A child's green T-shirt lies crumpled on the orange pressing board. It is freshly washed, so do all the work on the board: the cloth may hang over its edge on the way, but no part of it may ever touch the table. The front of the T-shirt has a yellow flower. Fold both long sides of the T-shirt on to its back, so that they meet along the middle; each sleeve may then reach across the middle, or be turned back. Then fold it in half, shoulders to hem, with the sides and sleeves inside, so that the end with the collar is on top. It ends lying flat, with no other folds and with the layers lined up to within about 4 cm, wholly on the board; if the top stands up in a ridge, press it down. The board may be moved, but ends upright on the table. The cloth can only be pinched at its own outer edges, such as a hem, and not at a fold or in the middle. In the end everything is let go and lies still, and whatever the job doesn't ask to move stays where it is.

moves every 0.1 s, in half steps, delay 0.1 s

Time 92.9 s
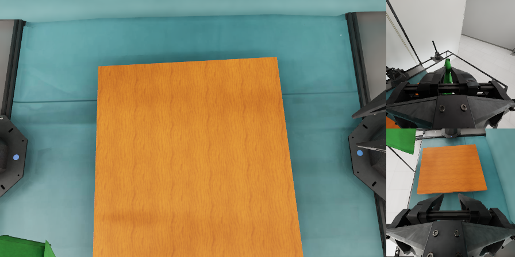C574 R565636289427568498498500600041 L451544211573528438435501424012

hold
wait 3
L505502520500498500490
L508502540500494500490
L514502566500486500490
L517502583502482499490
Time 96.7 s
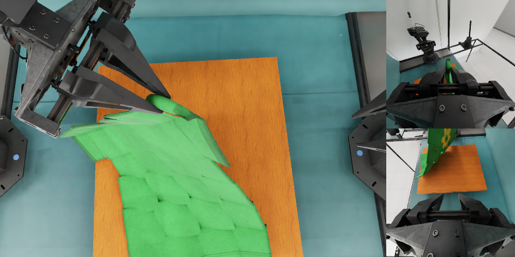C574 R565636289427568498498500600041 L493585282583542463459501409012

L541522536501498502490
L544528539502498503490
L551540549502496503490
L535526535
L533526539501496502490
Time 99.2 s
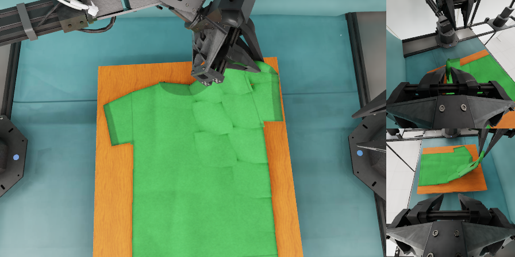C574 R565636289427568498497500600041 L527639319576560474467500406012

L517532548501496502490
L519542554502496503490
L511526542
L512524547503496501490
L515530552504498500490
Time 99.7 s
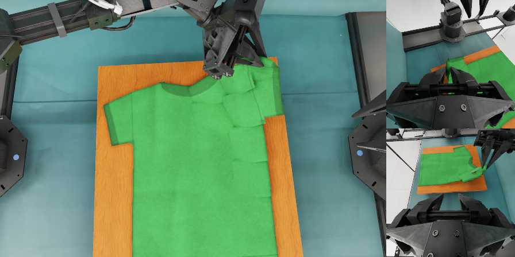C574 R565636289427568498497500600041 L531649327574563476469500405012

L517538555504498502490
L510522548
L509514541503496501490
L508508537
L507508535
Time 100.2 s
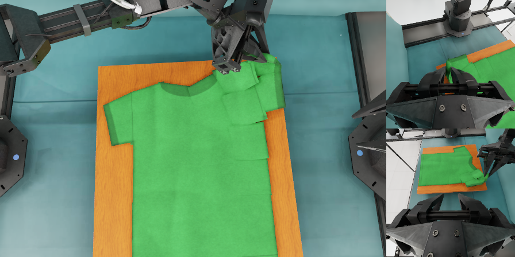C574 R565636289427568498497500600041 L534660334571566478469501405012

L505500535502496499490
L503494531
L502490527
L501488525
L500488528501496497490
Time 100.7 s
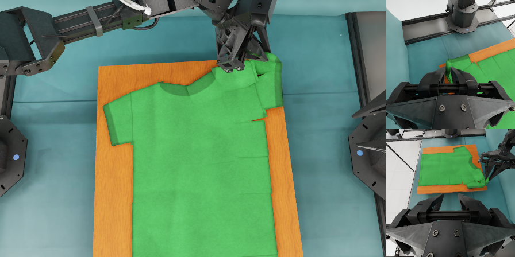C574 R565636289427568498497500600041 L536665338571568479470501405012

L501486525
L501488525
L497484523
L495476519
L495476519
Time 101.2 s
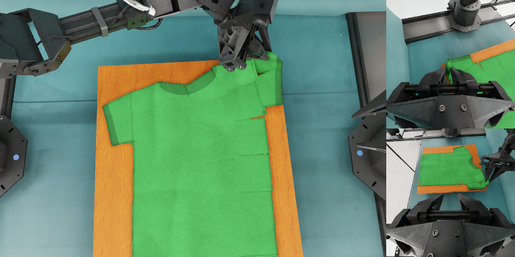C574 R565636289427568498497500600041 L537667340570568479471501404012

L496478516
L496478516
L493478516
L496478512
L498478508
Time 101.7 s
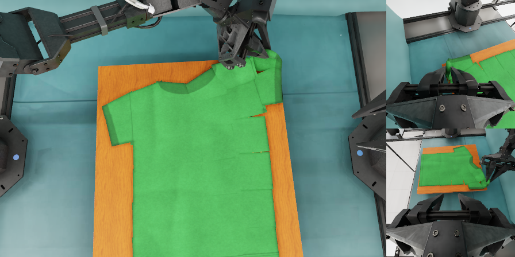C574 R565636289427568498497500600041 L537667341571568480471501404012

L499480503
L502480499
L502480499
L502484499
L502490499
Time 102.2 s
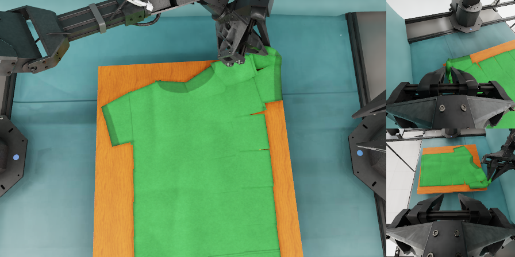C574 R565636289427568498497500600041 L536665342571567480472501404012

L501496497
hold
hold
hold
hold
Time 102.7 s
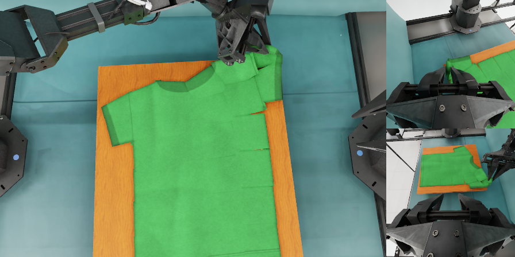C574 R565636289427568498497500600041 L536664342572567480472502404012

hold
L500500500501500502524
L502502499501500502524
L501502497499500503518
hold
hold
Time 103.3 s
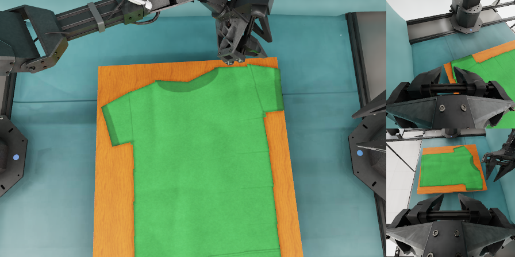C574 R565636289427568498497500600041 L536664342571567480472502404034

hold
hold
R506510513502500496500 L493492497
R505514520 L493492497
R498506532497506502500 L495492496
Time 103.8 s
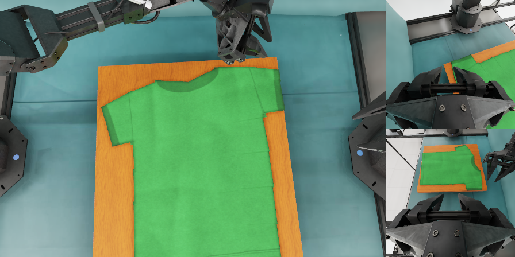C574 R565636289428569498494497600041 L536663342571567480472502404034

R499514533492508498500 L489488490
R495508531490504503500 L489492493
R492504521490502506500 L491496494
R489502525489500509500 L491498494
R488512535490502503500 L467490480498492501500
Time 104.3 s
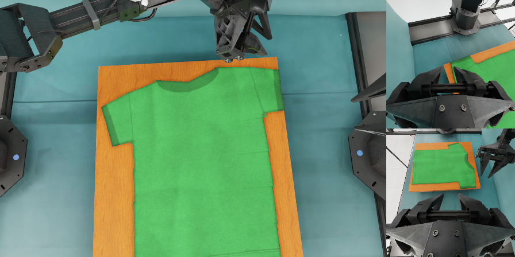C574 R566638298427569501497495600041 L535660342572567481472502404034

R487520552490510499500 L445478468498484501500
R489516532493504500500 L457480472500486500500
R491514527496506500500 L454488462500486500500
R489514528496508500500 L441502456499484503500
R488516531496508498500 L435498455498482501500
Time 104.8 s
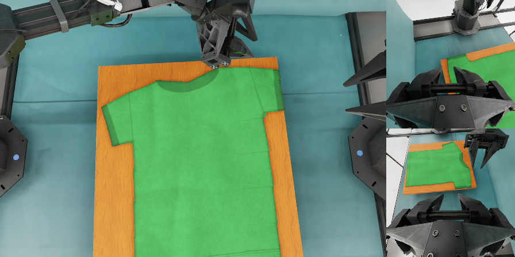C574 R564640307428570504504498600041 L524655336574567490484503401034

R485518530496510498500 L432498453498482501500
R480518529496508498500 L427504453498480504500
R481518526496508498500 L431508455498480504500
R470524532496508498500 L427512457500484504500
R462530537498508497500 L424520459499484505500
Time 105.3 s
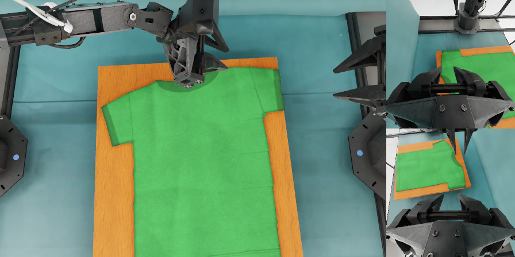C574 R560644315431571510512498599041 L510651328576566500499502400034

R464526529498506497500 L436524468499488505500
R458530528498506497500 L441528475500492507500
R448532534497506499500 L439534476500492507500
R445532533499504498500 L440536478500492507500
R442528535500506500500 L443538479498494508505
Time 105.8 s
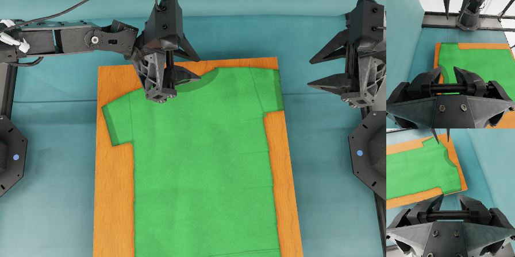C574 R551652323434574512517499599041 L497651323575565507508502400034

R438524537500506500500 L443538479499494510505
R439522535 L445540482499494510500
R456512524499504503500 L462538483501498509500
R463506520 L467538487498498508500
R465502516502502503500 L467538487498498508500
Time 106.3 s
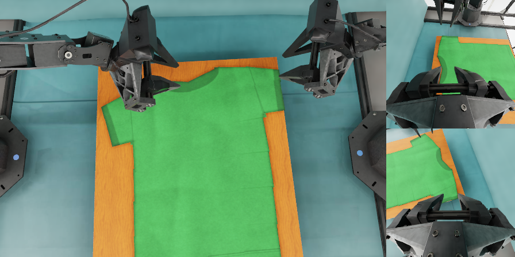C574 R542658330436576514521500598041 L489652320574566510511502401038

R467502515 L468538486498496508500
R470500511502500503500 L472536489498496508500
R473496509 L477534488498500508500
R476494507502500503500 L479536492498500508500
R480492505 L481536493498500508500
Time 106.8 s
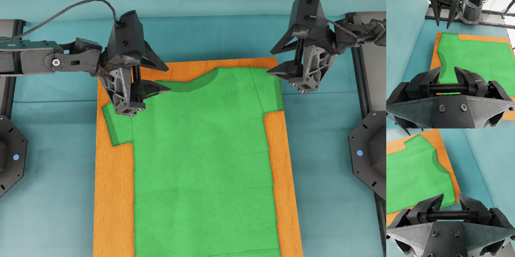C574 R537662334437577515523500597041 L484653319574567511514501401038

R481492504502500503500 L481536493501500509500
R480492505 L481534493501500509500
R480492502 L483534491500500507500
R486488499 L486534492498500508500
R489486497 L490536495498500508500
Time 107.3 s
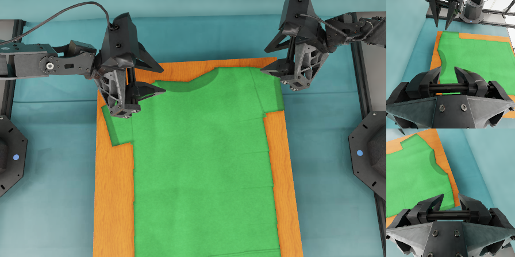C574 R534664335438577515524500597041 L482653318574567513515502401038

R491484496 L492536495498502508500
R492484498 L491536494498502508500
R493484497 L492534495498502508500
R493482497 L491536496499502510500
R495486496 L493530497500502507500
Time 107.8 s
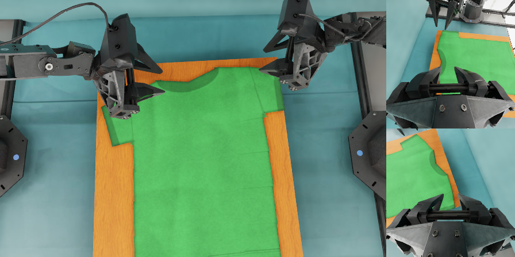C574 R534663335438577515524500597041 L481654318573567512515501401038

R496490498 L496524498499500505500
R498494497 L499514498
L501508497
L501504497
hold
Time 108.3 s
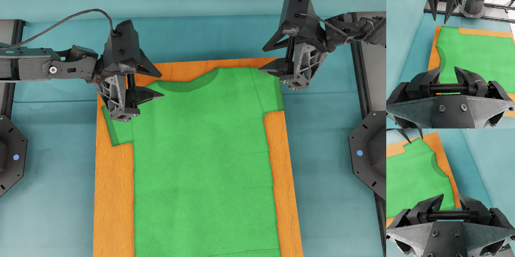C574 R533662335436575516523499597041 L481658318571569512515502401038

hold
hold
R502518503498496501500 L511518498502492499500
R507534508499492503500 L520538495502484499500
R512552509496488505500 L519544493503482501500
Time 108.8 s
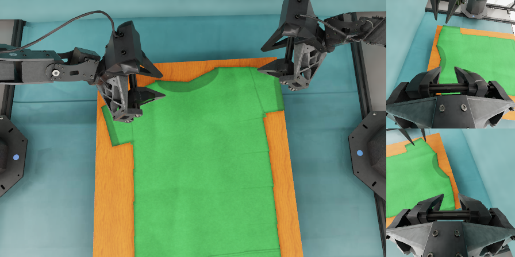C574 R532663335434574514517497598041 L482661318571569515521500402038

R516542507495496503500 L516532492504486500500
R513526502492502502500 L512516497507492500500
R512530500494496501500 L509514499509496504500
R512530497496496500500 L509514499509496504500
R513524499493502500500 L510508501513498502500
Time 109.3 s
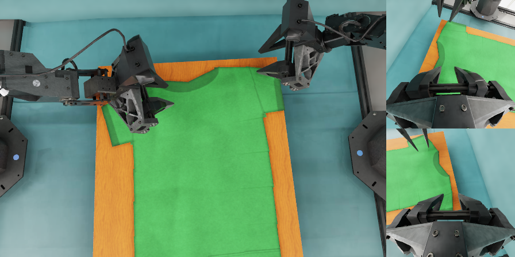C574 R533668337431572510512497599041 L484668316568570522534496406038

R511522498495500499500 L516504500513498499500
R512532497 L519512500512500500500
R512538497495498499500 L517518501513502502500
R515540498 L515516502510502501500
R513534499 L516508504509502499500
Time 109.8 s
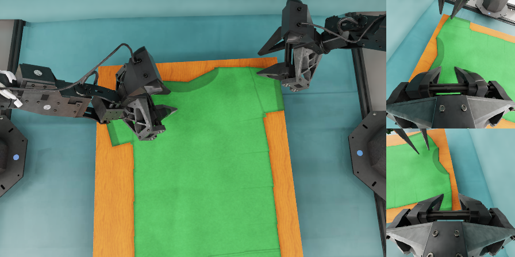C574 R533671337430571508509498600041 L486673315566571526538499408038

R512530497 L512506504507504500500
R511528495 L510502505505504501500
R511528495 L510502505
R513528494 L510504508503500501500
R514526496 L511502507503500501500
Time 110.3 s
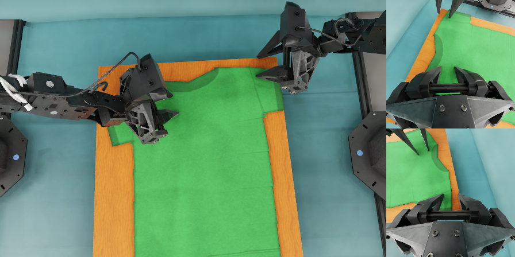C574 R533675337430571508509499600041 L486677314565572526537501407038

R514522496 L509500506
R512516497 L506500506
R512514497 L503498505
R511514495 L503498505
R511514495496502498460 L503498505
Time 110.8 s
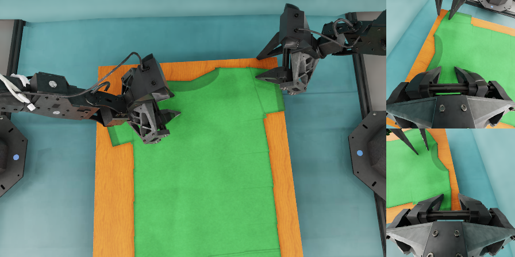C574 R533676337430571508510499599041 L487677315565572526537501407038

R511512495496502498460 L503498505
R512512497498500497473 L505498504
R511514495498500497489 L503498505
R511512495499500498489 L503498505
R510510497499500498489 L503498505
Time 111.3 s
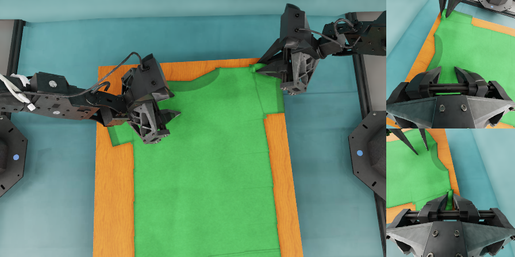C574 R533676337430571508510499599011 L487677315565572526537501407038

R508510498 L505498504
R508510498 L503498505
R507510496 L503498505
R508510498 L503498505
R508510498 L503500505
R508508498 L503498505
R508508498 L503500505
R508508498 L503498505
R508510498 L503500505
R508510498 L503498505
R508510498 L503500505
R508508498 L503498505
R505488497 L503498505
R505466497 L503500505
R492432495 L503498505
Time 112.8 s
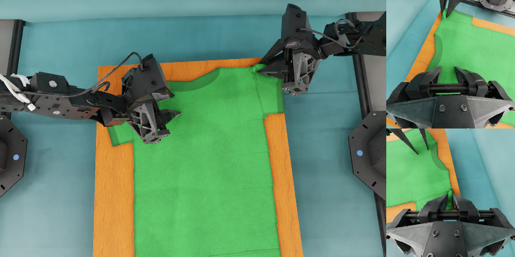C574 R534676336431572507511501599011 L487677315565572526537501407038

R477400497 L503500505
R456390494505496501490 L503498505
R442392486507494503490 L503500505
R430410484507494503490 L503498505
R422426484507494503490 L503498505
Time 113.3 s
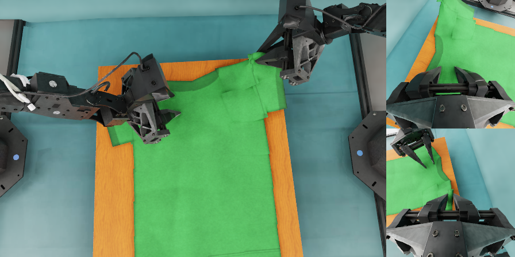C574 R529659335432573507513503599011 L487677315565572526537501407038

R432446485507496503490 L503500505
R427472483505496504490 L503498505
R421492485 L503500505
R426496486 L503500505
R436510487 L503498505
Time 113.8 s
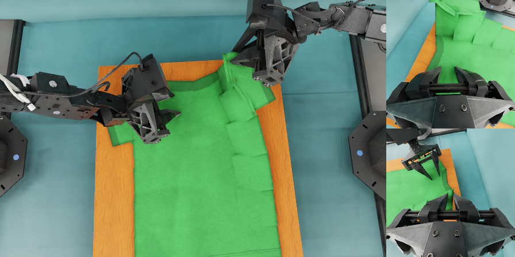C574 R514655331432573506511501599011 L487677315565572526537501407038

R443524490 L503498505
R448536492 L503500505
R452540490 L503500505
R461540493 L503500505
R470536493 L503498505
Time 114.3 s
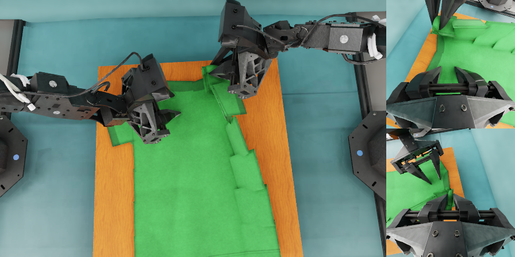C574 R505665329432573507510500599011 L487677315565572526537501407038

R475530494 L503498505
R485516495 L503500505
R490514495 L503498505
R491514494 L503498505
R494514494 L503498505
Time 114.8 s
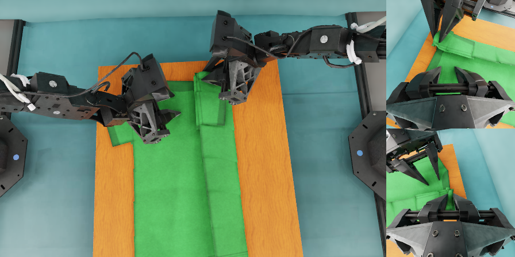C574 R502672329431572507511500599011 L487677315565572526537501407038

R493510492 L503498505
R493510492 L503500505
R493510492 L503498505
R495510491 L503498505
R495510491 L503498505
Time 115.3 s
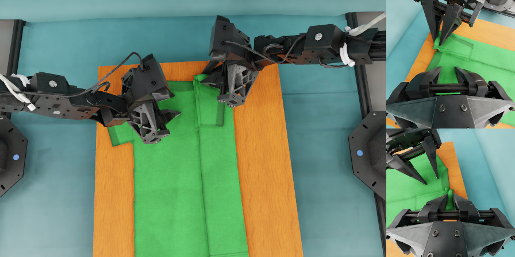C574 R502674330430571508511500599011 L487677315565572526537501407038

R498508492 L503500505
R498508489 L502498508
R499506491 L503498505
R501508490 L503500505
R499506491 L503500505
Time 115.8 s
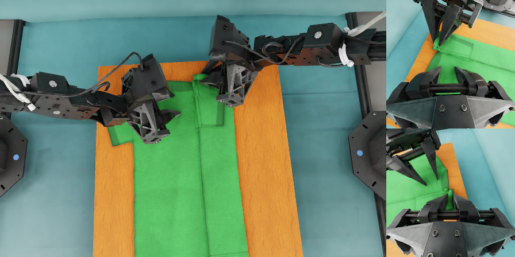C574 R501674330430571508512500599011 L487677315565572526537501407038

R499508491 L503498505
R501508490 L503498505
R501508490 L505498504
R499508491 L503500505
R501508490 L503500505
R502508492 L493474504
R501506490 L483448503
R501506490 L457430507499492498500
R501508490 L438424510497484495500
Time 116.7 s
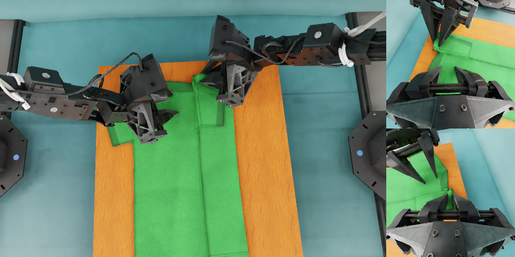C574 R501674330430571508512500599011 L484672314564572527534504406038

R501508490 L423446512497482495500
R501508490 L416464516498482497500
R501508490 L422478517499484498500
R501508490 L423494519501484497500
R501508490 L424508518501484497500
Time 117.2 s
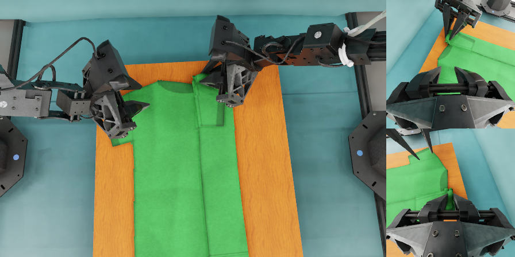C574 R501674330430571508512500599011 L470665315562572531544501410038

R501508490 L435512516502488499500
R501508490 L452520513504494500500
R501508490 L466524509
R501508490 L475524508
R499508491 L479520508
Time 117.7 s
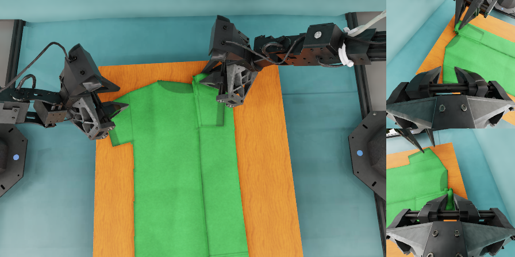C574 R501674330430571508512500599011 L458670316561571535550499413038

R501508490 L485522509
R501506490 L491522508
R499508491 L494520509
R501508490 L491520508
R501508490 L492520510
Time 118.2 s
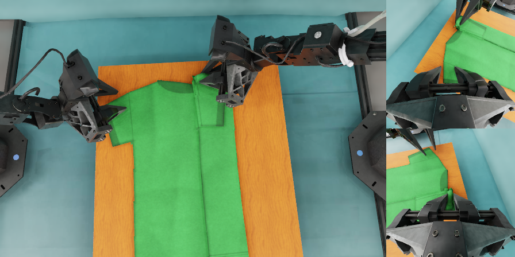C574 R501674330430571508512500599011 L457674316561571534550499413038

R499506491 L492520510
R501508490 L494514509
R501508490 L495508510
R499508491 L495504510
R501508490 L495502510
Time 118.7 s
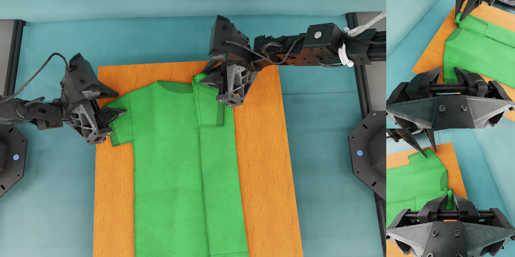C574 R501674330430571508512500599011 L457676315561571534548500412038

R501508490 L495502510501498502462
R499506491 L495502510501498502462
R499506491 L495502508501498502476
R499506491 L498502504503500501489
R499506491 L497502502503500501489
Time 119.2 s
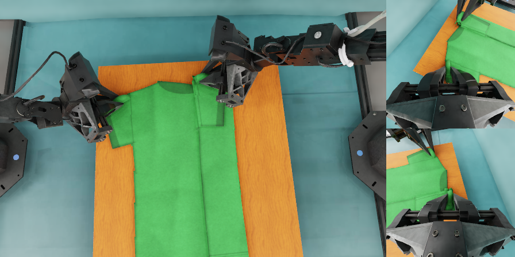C574 R501674330430571508512500599011 L456677316561571535549501413011

R499506491 L498502501500500500489
R499506491
R499506491
R501508490
R499506491
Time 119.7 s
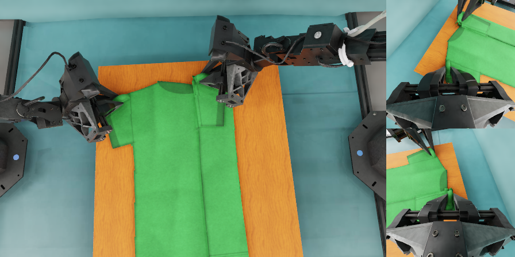C574 R501674330430571508512500599011 L456677317561571535549501413011

R499506491
R499506491
R499506491
R499506491
R499506491 L501478502
R499506491 L503460501
R499506491 L505458501
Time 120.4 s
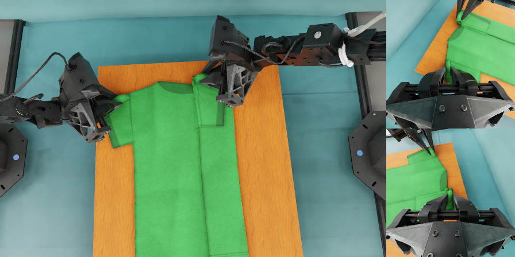C574 R501674330430571508512500599011 L455676316559573535547504412011

R499506491 L519438505498492492490
R499506491 L523436507498494492490
R500506493 L531412505497496490490
R499506491 L546398507497496490490
R499506491 L561388512497494490490
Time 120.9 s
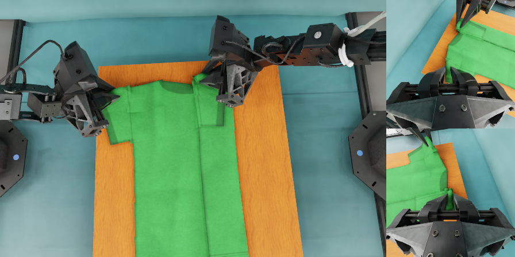C574 R501674330430571508512500599011 L458664318558573536548504413011

R499506491 L574404514497496490490
R499506491 L579422515498500492490
R499506491 L573440512499500494490
R500508488 L575466515
R499506491 L584486519501502495490
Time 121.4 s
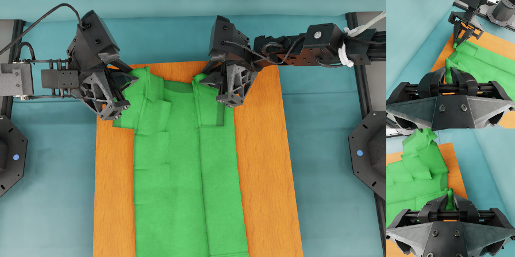C574 R501674330430571508512500599011 L471652321558573536551502414011

R499506491 L578492516503502493490
R501508490 L567504513502502492490
R499506491 L559518513502502492490
R499506491 L555528509502504492490
R501508490 L550534509503502493490
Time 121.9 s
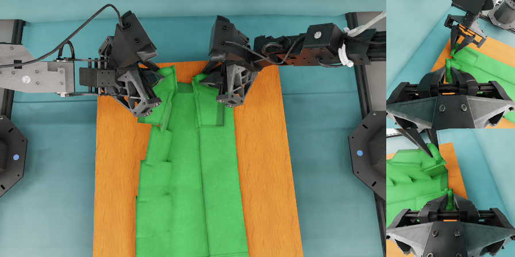C574 R501674330430571508512500599011 L483660324558573535551501414011

R499506491 L543532509503502493490
R500506493 L536526506505504492490
R499506491 L533516504505504492490
R499506491 L524502502504506495490
R499506491 L517500501504504495490
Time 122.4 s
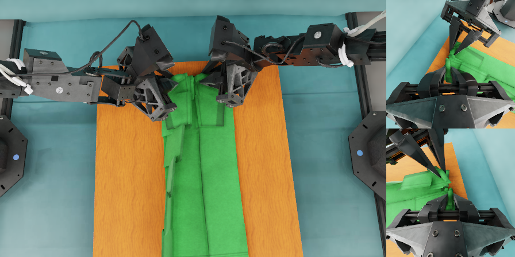C574 R501674330430571508512500599011 L487670325558573536551501414011

R499504491 L518496499503504493490
R499506491 L514500501503504493490
R499508491 L513500499502504496490
R501508490 L511500498
R501508490 L508502498
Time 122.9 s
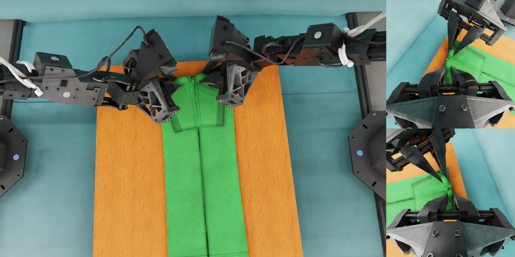C574 R501674330430571508512500599011 L488674326559572536550501414011

R501506490 L508502498
R501506490 L508498498
R499506491 L508496498
R499508491 L505496497
R499508491 L505494497
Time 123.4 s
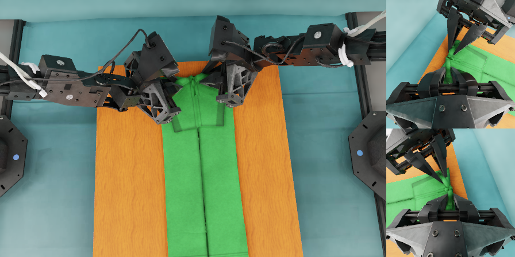C574 R501674330430571508512500599011 L489675326560572536550502413011

R499506491 L505494497
R499506491 L503496498
R499506491 L503496498
R499504491 L503494498
R499506491 L503496498
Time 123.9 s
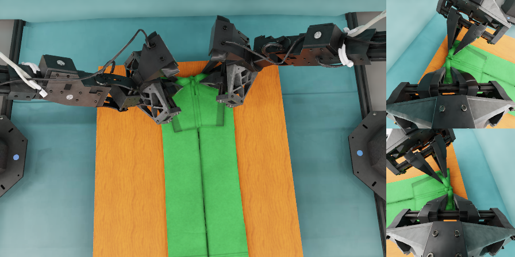C574 R501674330430571508512500599011 L489675326560572536550501413011

R499506491 L504494495
R499506491 L502494499
R499506491 L502496499
R499506491 L502496499
R499506491 L503496498
R499506491 L502496499
R499506491 L502496499
R499506491 L502496499
R499506491 L503496501
R499506491
R499506491
R499506491
R499504491 L502496499
R499506491
R499506491 L503496501
R499506491 L503496501
R499506491
R500500507501500497507 L499492517500502500507
R497496523501502497500 L496488535500504500500
R496486551501506497500 L492480556499506498500
R497488546502506499500 L492480556
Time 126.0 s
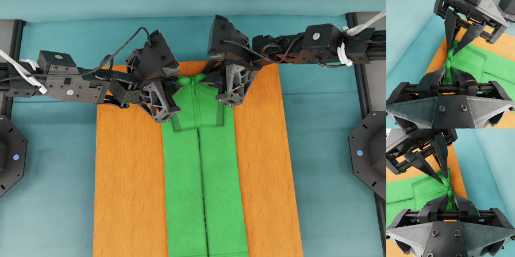C574 R501674331431572507512501599011 L489674328561572533543504410012

R498480562503508501500 L490478557497496495500
R495482543504506502500 L495480545497498495500
R496482535502506503500 L498482539496496493500
R489464544502506508500 L496472544495496491500
R488466538501504506500 L495470543498498492500
